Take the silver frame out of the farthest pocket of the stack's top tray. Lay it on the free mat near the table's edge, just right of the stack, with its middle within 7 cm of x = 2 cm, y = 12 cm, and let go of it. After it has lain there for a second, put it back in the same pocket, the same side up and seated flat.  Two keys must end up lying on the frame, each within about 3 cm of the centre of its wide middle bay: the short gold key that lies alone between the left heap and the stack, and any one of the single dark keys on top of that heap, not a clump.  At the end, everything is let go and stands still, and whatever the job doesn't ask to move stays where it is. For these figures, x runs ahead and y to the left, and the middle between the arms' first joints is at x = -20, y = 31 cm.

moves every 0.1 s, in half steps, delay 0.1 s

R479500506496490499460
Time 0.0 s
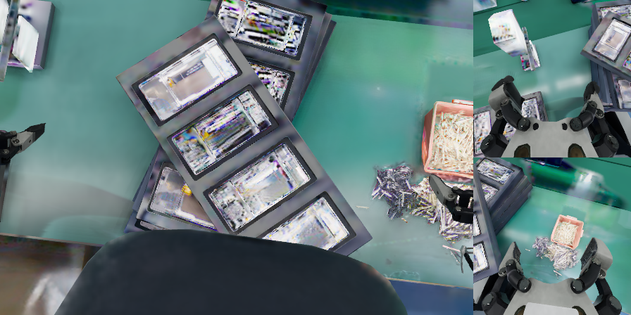C580 R586712287486559580598498519121e587686161 L414707305527560575593503465120e412694185

R458502511491478496460
R441500518486468493460
R433502520484466494460
R460498515493480496460
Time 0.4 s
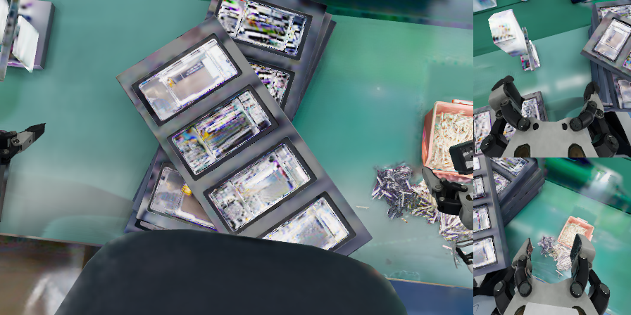C580 R575713290473566569592498538062e595686168 L414707305527560575593503465120e412694185

R460500513492478494460
R442504514487468491464
R460498513494478493478
R460500515494478491492
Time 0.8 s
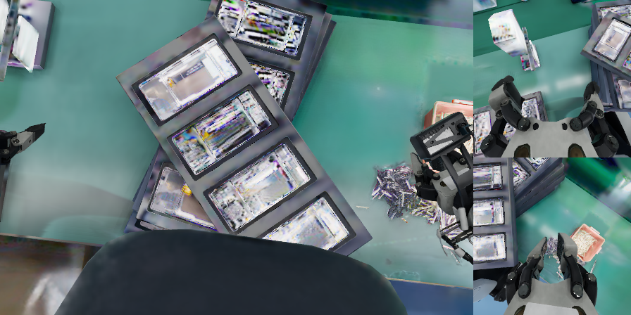C580 R566713292465571561585497552011e603684180 L414707305527560575593503465120e412694185

R442504516487470489500
R432500523488464487500
R434498524490464486500
R432498523490464486500
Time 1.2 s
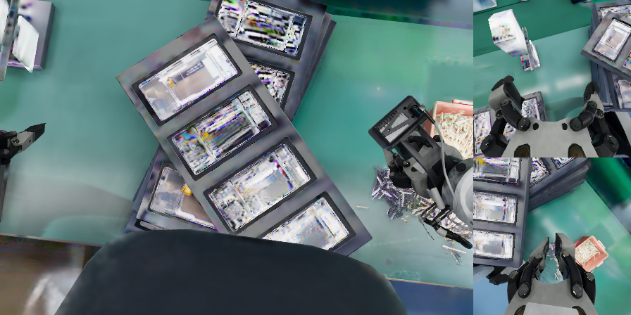C580 R553715294459580544570497571011e608682197 L414707305527560575593503465120e412694185

R430496525492464488500e501490610
R426494526492464488500e494486609
R434498524493464483500
R430496525496462485500
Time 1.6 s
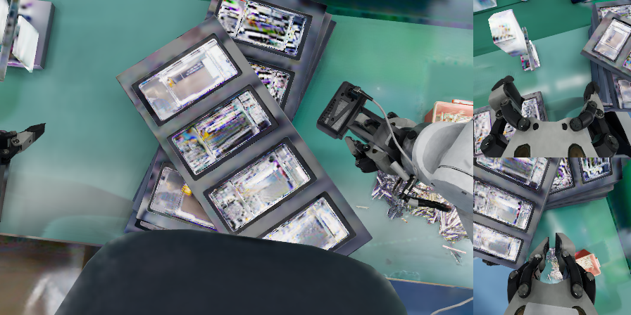C580 R540715298458587527549496587011e606681218 L414707305527560575593503465120e412694185

R428496524496464485500e461486602
R428496524496464485500e474460604
R432498525497464482500
R434498526499464480500
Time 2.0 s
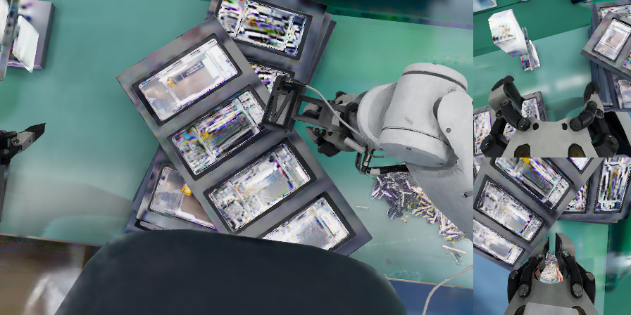C580 R525715302463592514524495597011e598677238 L414707305527560575593503465120e412694185

R432498523499464482500e457438592
R434498524501464481500
R434500524503464481500
R432500523503464481500
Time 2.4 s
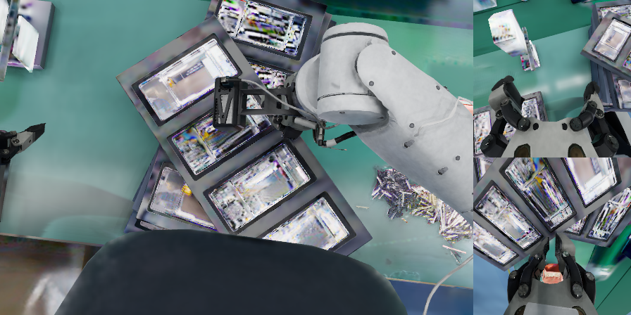C580 R511715306473596505496494600011e587667255 L414707305527560575593503465120e412694185

R433500522504464482500e428444563
R434500524505466482500
R436502523505466482500
R435512522506466484500
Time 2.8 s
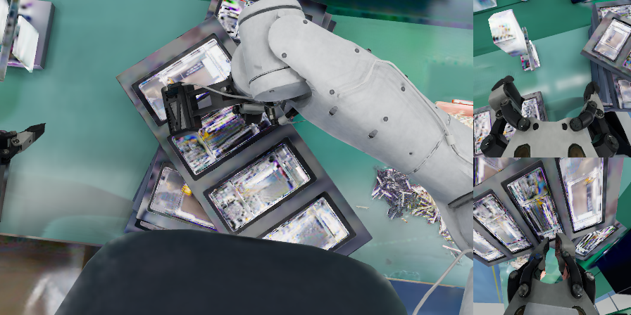C580 R497716310484599502469493595011e572658265 L414707305527560575593503465120e412694185

R443518519507470486500e424462525
R458516513505480488500e445460519
R477516514506486490500
R480520512504488493500
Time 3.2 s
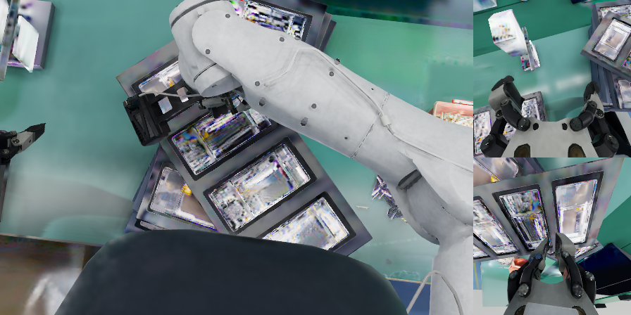C580 R488719313491600503454493589011e560653269 L414707305527560575593503465120e412694185

R481522505503490495500e471482506
R482518503501492498500e477474506
R492512508503494495500
R493510506503494495500
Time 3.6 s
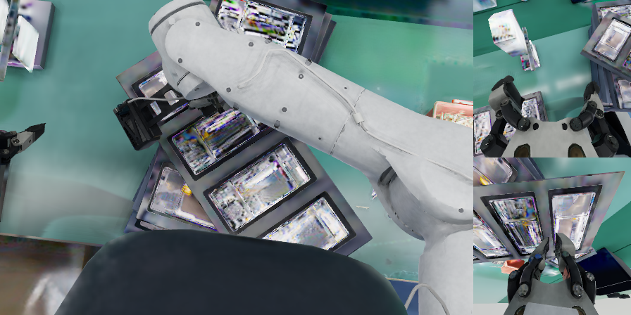C580 R484723314494600505448493585011e554650270 L414707305527560575593503465120e412694185

R490510503501494498500e483472505
R495508505
R498506509503496495500
R493508506503496497500
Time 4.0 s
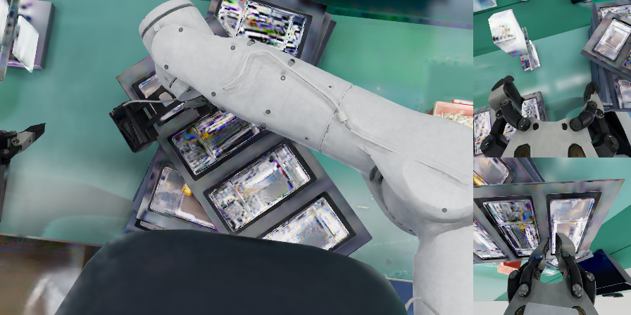C580 R482725314494600505445493583011e551647271 L414707305527560575593503465120e412694185

R497504505
hold
Re494486502
Re494486502
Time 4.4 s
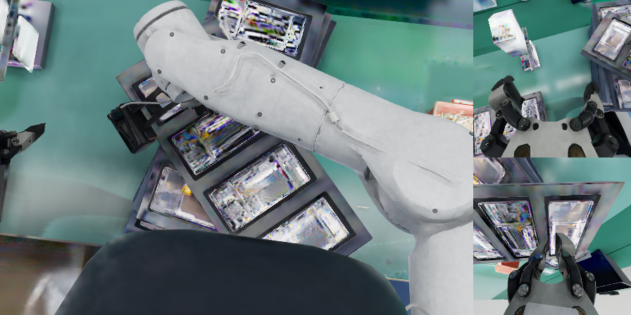C580 R481726315495600506444492582011e549645271 L414707305527560575593503465120e412694185

R501498504
hold
hold
hold
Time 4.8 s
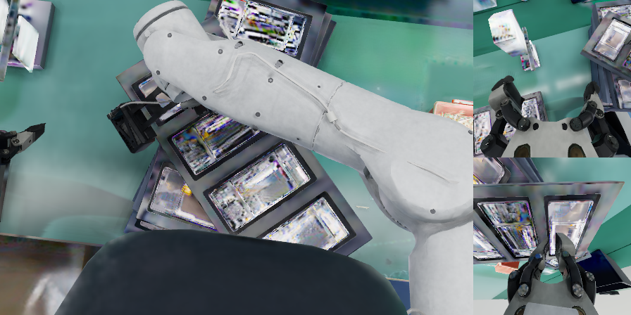C580 R481725315495600506444492582011e549644271 L414707305527560575593503465120e412694185

hold
hold
hold
hold
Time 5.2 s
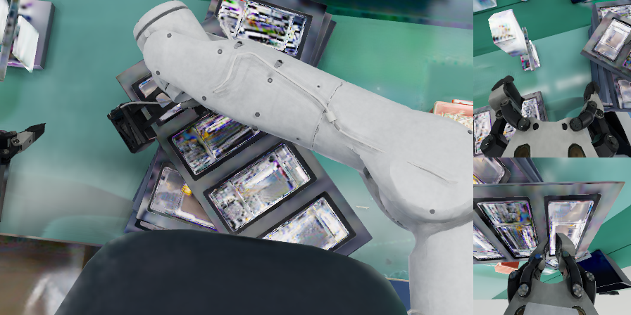C580 R481725315495600506444492582011e549644271 L414707305527560575593503465120e412694185

R502504499
R504510499
R506512498
R506510498e496484501
R504510499e494480502
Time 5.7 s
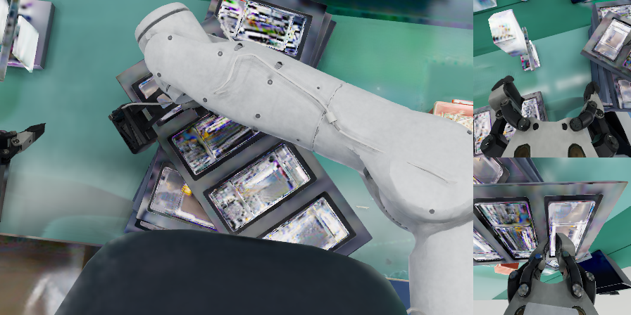C580 R482727315494600505444492583011e549644271 L414707305527560575593503465120e412694185

R505510503
R502510501
R502510499
R501512498e490490501
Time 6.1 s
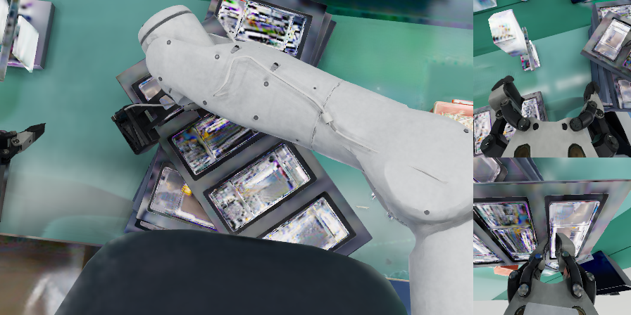C580 R482729315495600506444492582011e548642271 L414707305527560575593503465120e412694185

R499510498e488486501
R503506503
R504506501
R502506499
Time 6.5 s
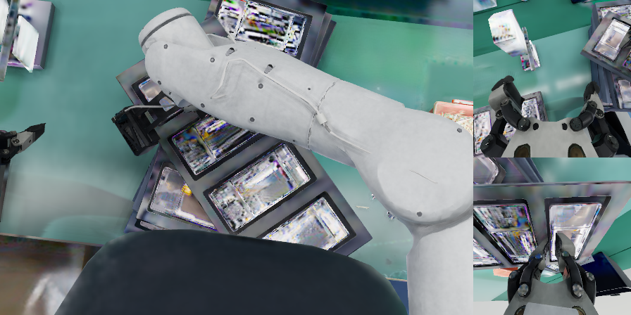C580 R482730315495600506444492582011e547641271 L414707305527560575593503465120e412694185

R502508499e492490500
R501510498e489488499
R500500500500500500500
R500500500
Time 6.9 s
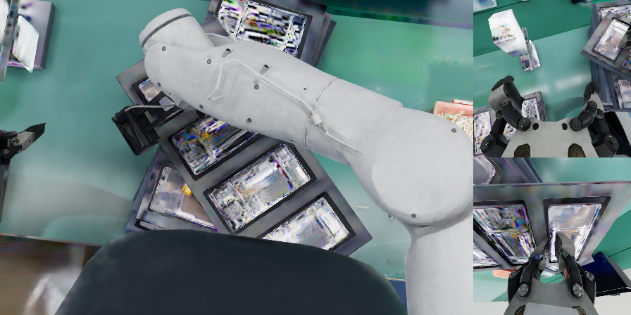C580 R482731315495600507444491582010e546639271 L414707305527560575593503465120e412694185

hold
hold
hold
R502502499500500500490
R500504500500500500490
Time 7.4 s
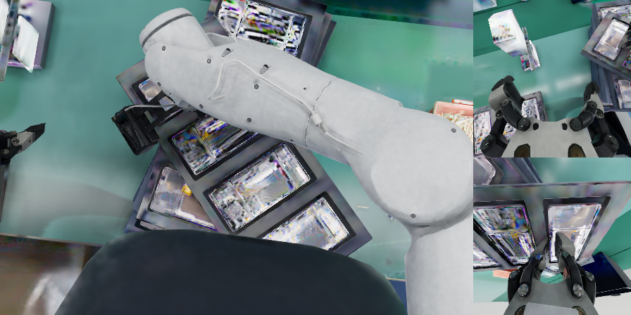C580 R482731315494600506444492582004e546639271 L414707305527560575593503465120e412694185

hold
hold
R502482499497502497500
R501462498495506495498
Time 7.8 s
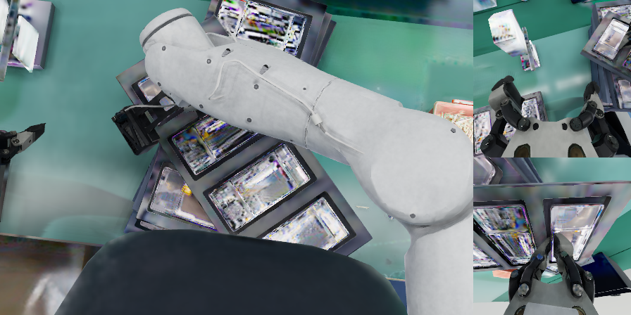C580 R482730315495600505445494583004e547638271 L414707305527560575593503465120e412694185

R525456493497512497498
R551464482497518497498
R554476484497516497498
R555488481499516496498
